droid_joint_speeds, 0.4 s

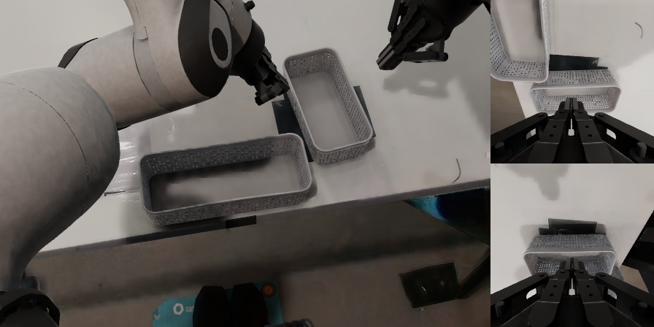R joints -7 45 -1 -68 27 101 18, 717 -235 130, -11 46 -88, -98 -21 1, 1. L joints -8 33 -15 -93 -26 139 -147, 679 -69 136, 10 -48 -87, 98 19 1, 1. Camera 170 6 863, 47 -3 -88, -6 -100 0

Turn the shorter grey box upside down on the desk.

[0.00, -0.01, 0.00, -0.01, 0.00, 0.01, 0.00, 1.00, -0.03, -0.01, 0.04, -0.01, -0.03, 0.01, 0.01, 1.00]
